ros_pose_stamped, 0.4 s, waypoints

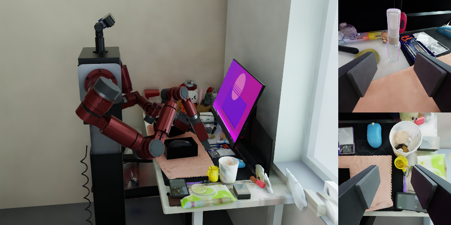R 459 -297 175, 40 0 -91, 1 -100 0, 45. L 518 113 69, 82 -27 -50, -30 -96 2, 54. Camera 79 -1767 882, 13 93 -34, 99 -14 0
right_pose: {position: {x: 0.4591, y: -0.2970, z: 0.1751}, orientation: {x: 0.978, y: 0.003, z: 0.207, w: 0.000}}
right_gripper: {position: 0.0452}
left_pose: {position: {x: 0.5177, y: 0.1128, z: 0.0690}, orientation: {x: 0.857, y: -0.125, z: 0.494, w: 0.083}}
left_gripper: {position: 0.0539}

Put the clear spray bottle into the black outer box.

right_pose: {position: {x: 0.4593, y: -0.2967, z: 0.1749}, orientation: {x: 0.978, y: 0.000, z: 0.208, w: -0.002}}
right_gripper: {position: 0.0445}
left_pose: {position: {x: 0.5295, y: 0.1100, z: 0.0615}, orientation: {x: 0.847, y: -0.146, z: 0.503, w: 0.089}}
left_gripper: {position: 0.0537}
